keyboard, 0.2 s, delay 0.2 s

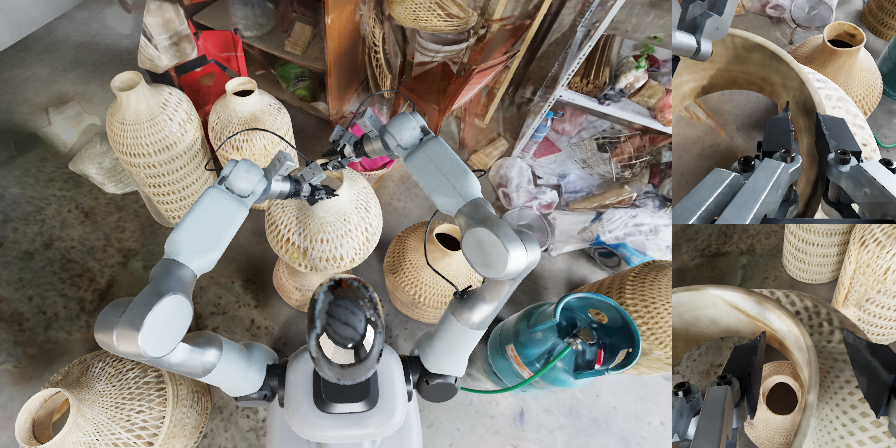R -51 783 659, -73 64 24, 34 3 94, 49. L -7 795 552, 70 64 32, 42 0 -91, 12. Camera 1651, -1 87 49, 100 1 0

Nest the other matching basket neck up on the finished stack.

R> d9 r28 s3 i1 L> r1 x12
